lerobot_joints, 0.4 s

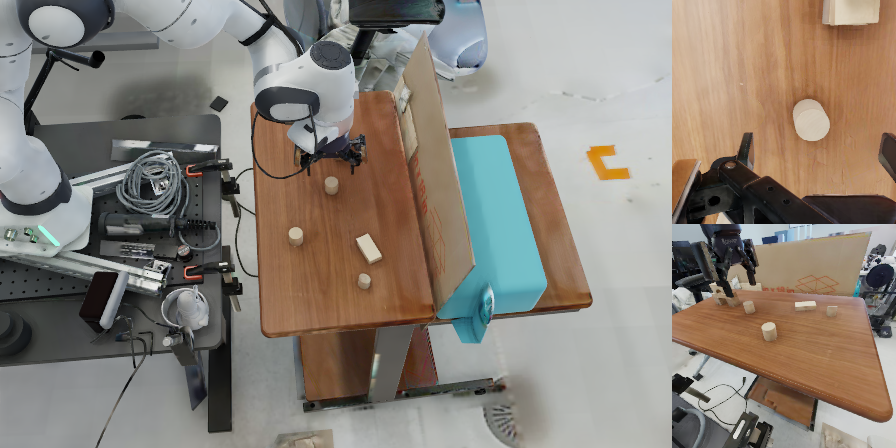R joints 11 25 -5 -120 3 145 94, 581 55 66, 0 -1 -100, 100 -1 0, 88. Camera 550 -757 1226, 3 51 -86, 100 -5 0
{"j1.pos": 10.5, "j2.pos": 24.9, "j3.pos": -5.1, "j4.pos": -119.7, "j5.pos": 3.2, "j6.pos": 144.6, "j7.pos": 93.8, "grip.pos": 99}

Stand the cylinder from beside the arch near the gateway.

{"j1.pos": 10.3, "j2.pos": 30.3, "j3.pos": -4.8, "j4.pos": -118.6, "j5.pos": 4.0, "j6.pos": 148.7, "j7.pos": 93.3, "grip.pos": 100}
